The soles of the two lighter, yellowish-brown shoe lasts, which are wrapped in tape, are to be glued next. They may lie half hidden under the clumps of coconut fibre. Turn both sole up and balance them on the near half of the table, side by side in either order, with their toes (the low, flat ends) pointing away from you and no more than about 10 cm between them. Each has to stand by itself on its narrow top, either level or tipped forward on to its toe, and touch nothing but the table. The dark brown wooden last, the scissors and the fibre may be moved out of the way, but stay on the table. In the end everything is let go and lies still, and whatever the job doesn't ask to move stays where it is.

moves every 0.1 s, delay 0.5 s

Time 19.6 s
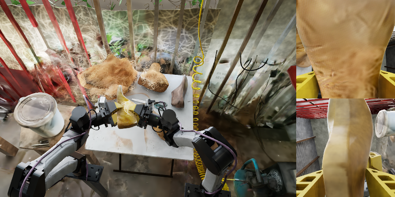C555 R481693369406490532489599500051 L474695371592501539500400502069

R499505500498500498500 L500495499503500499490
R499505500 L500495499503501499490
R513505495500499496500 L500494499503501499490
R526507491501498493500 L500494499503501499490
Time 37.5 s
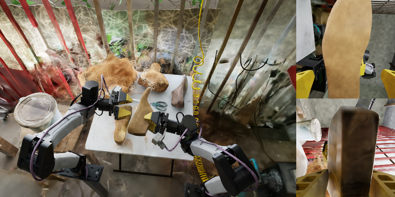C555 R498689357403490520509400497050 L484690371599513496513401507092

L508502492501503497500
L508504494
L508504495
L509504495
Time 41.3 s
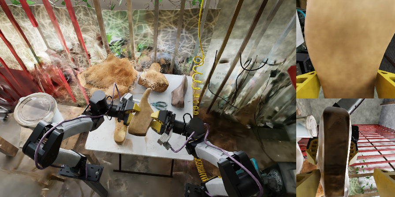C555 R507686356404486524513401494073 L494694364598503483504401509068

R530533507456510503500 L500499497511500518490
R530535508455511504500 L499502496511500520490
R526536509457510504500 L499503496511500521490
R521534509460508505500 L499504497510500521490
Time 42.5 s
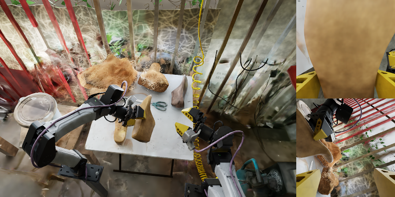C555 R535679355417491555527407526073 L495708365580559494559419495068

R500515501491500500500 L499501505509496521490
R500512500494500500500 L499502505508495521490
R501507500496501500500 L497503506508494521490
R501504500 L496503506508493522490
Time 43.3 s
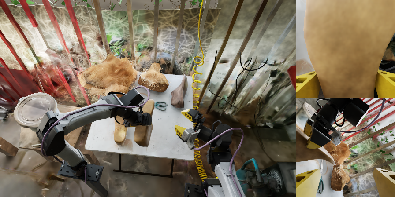C555 R535684355417498555528412539073 L496717364544590507589458485068

L490508506508492520490
L489509506507493517490
L488508506505494513490
L489501507505494510490
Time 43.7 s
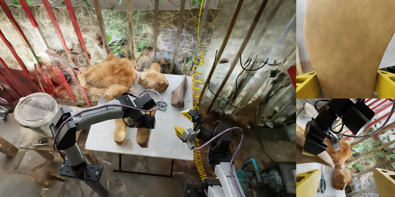C555 R535685355417499555528413540073 L499721365523596514596479484068

L490498506504495507490
L492496506504496505490
L493497505504497505490
L493500505503497505490
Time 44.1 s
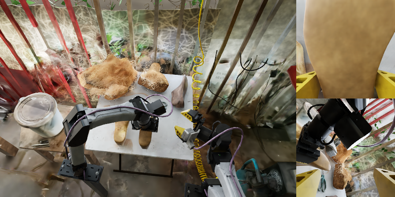C555 R535686356417500556528413541073 L500728365507598519599496485068

L493502504503497505490
L493502504503497505490
L491500504503497505490
L489499503503497505490
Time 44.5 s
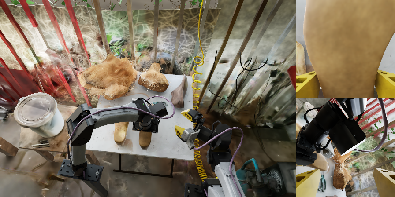C555 R535686356417500556528413541073 L500730366503598520599500487068

L487498502502497506490
L486497502502497506490
L486497501502497506490
L486497501502497506490
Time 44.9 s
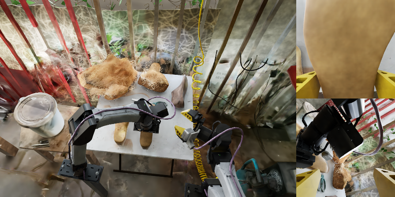C555 R535685356417499556528413540073 L501732366503598521599500487068

L487497501502497506490
L489498500501498505490
L492498499500499503490
L496498500
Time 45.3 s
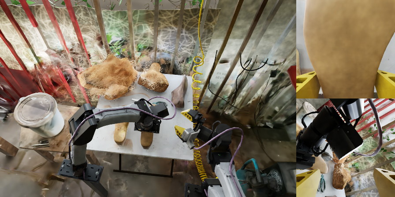C555 R535685356417499556528413540073 L502732367503598522599499487068

L499498500
L500498500
L501498500
L501498501
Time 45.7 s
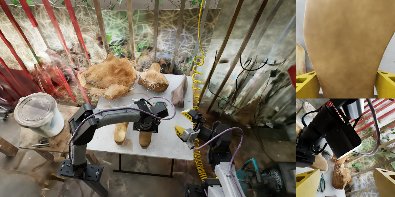C555 R535685356417499556528413540073 L499732367499597523599504490068

L501498501
L501498500
L501498500
L501498501
L501498500
L501498500
L501500500
L501503500
L501505500
L501508500
L500510500
L500511500
L500512500
L501512500
L500511500
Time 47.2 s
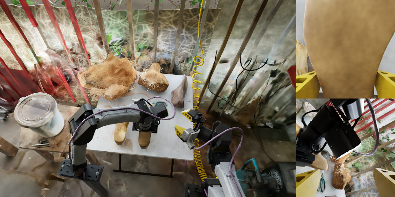C555 R535685356417499556528413540073 L499732367498597523599504490068

L500509500
L500508500
L500507500
L500507500
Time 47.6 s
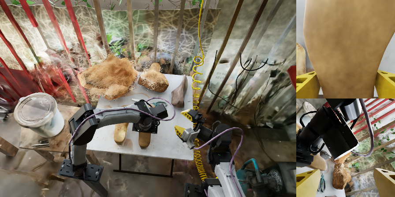C555 R535685356417499556528413540073 L498734367498597523599504490068

L499507500
L499507499
L499506499
L499505499
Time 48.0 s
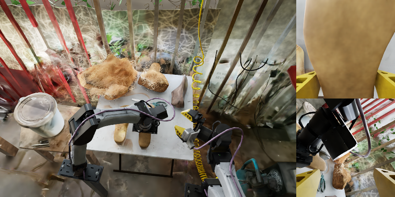C555 R535685356417499556528413540073 L499735367499597524599504490068

L498505499
L498505499
L498505499
L498505498
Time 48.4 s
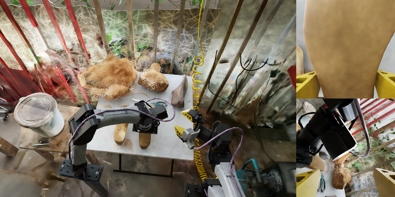C555 R535685356417499556528413540073 L499735367499597524599503490068

L498505499
L498505499
L498505499
L499505498
L499505498499500502525
L498505499499500502525
L498505499499500502522
L498502499
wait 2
L499492497
L500484496
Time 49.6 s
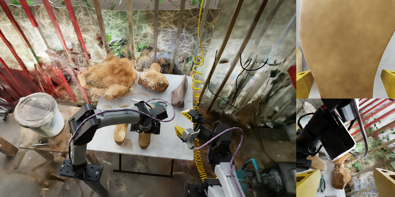C555 R535685356417499556528413540073 L499736367500597524599503490091

L500469493
L502456490
L495445486502500498500
L486439484503501498500
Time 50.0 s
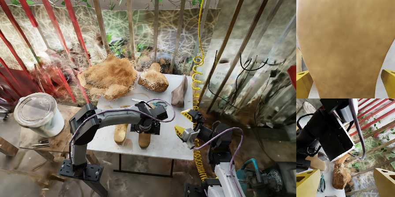C555 R535685356417499556528413540073 L499736367499597524599504490092

L468437485506502497500
L457437488508503496500
L448442490510505496500
L444450491510506498500
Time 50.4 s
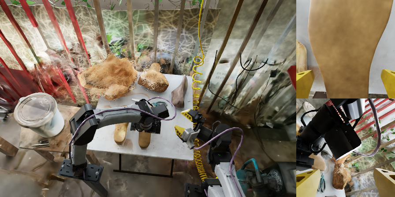C555 R535685356417499556528413540073 L499730366498597523599505489092

L450461494509506500500
L458468495508506500500
L472481498505504501500
L482490500503502501500
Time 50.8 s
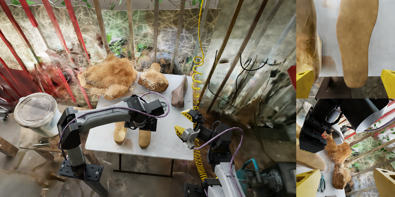C555 R535685356417499556528413540073 L492713362503596529599501487092

L491496501
L494497501
L495497501
L495496501
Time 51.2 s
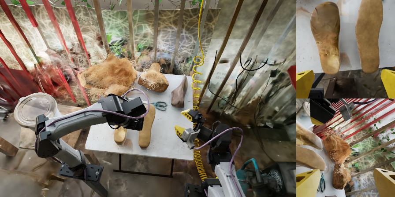C555 R535685356417499556528413540073 L479700359508593537598499481092

L496496501
L497496500
L498497500
hold
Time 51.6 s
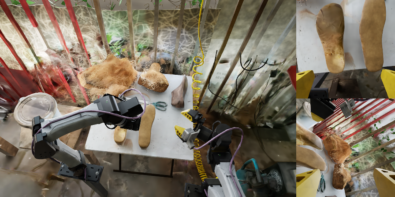C555 R535685356417499556528413540073 L477700359507592538598501480092

hold
hold
hold
hold
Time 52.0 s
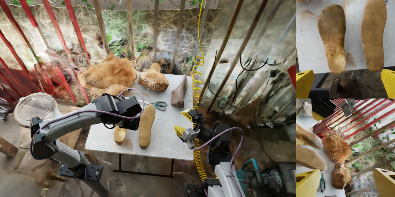C555 R535685356417499556528413540073 L476699360507592539598501480092

hold
hold
hold
hold
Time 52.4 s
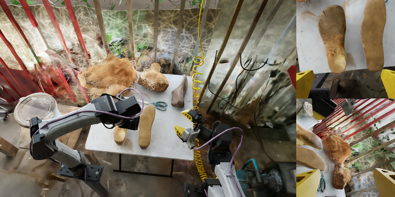C555 R535685356417499556528413540073 L476698360508592539598500480092

hold
hold
hold
hold
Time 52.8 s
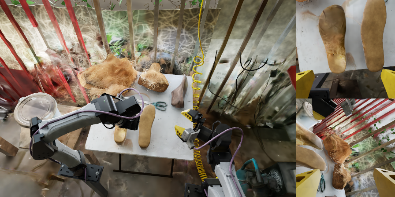C555 R535685356417499556528413540073 L476698360508592539598500480092

hold
hold
hold
hold
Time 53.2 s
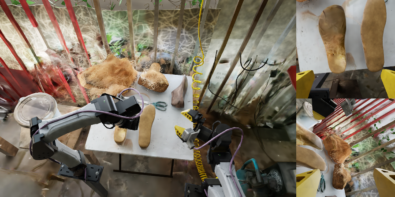C555 R535685356417499556528413540073 L476698360508592539598500480092

done
